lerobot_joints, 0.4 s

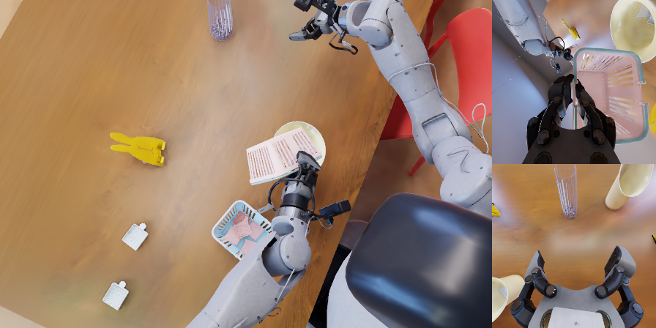R joints -66 -57 111 -85 -54 -29 61, 539 -484 223, 78 13 -61, 17 -99 0, 121. L joints 2 -64 18 -121 127 -15 -24, 309 -159 304, 32 -88 -35, 33 45 -83, 2. Camera 288 103 1368, 11 -16 -98, -81 -59 0
{"right_j1.pos": -66.5, "right_j2.pos": -57.3, "right_j3.pos": 110.8, "right_j4.pos": -85.5, "right_j5.pos": -53.9, "right_j6.pos": -28.5, "right_j7.pos": 61.1, "right_grip.pos": 100, "left_j1.pos": 1.7, "left_j2.pos": -63.7, "left_j3.pos": 17.9, "left_j4.pos": -121.2, "left_j5.pos": 127.1, "left_j6.pos": -15.2, "left_j7.pos": -24.5, "left_grip.pos": 2}

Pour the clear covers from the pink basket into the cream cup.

{"right_j1.pos": -66.5, "right_j2.pos": -57.3, "right_j3.pos": 110.8, "right_j4.pos": -85.5, "right_j5.pos": -53.9, "right_j6.pos": -28.5, "right_j7.pos": 61.1, "right_grip.pos": 100, "left_j1.pos": 6.7, "left_j2.pos": -52.2, "left_j3.pos": 13.3, "left_j4.pos": -127.1, "left_j5.pos": 116.6, "left_j6.pos": -11.9, "left_j7.pos": -25.3, "left_grip.pos": 0}
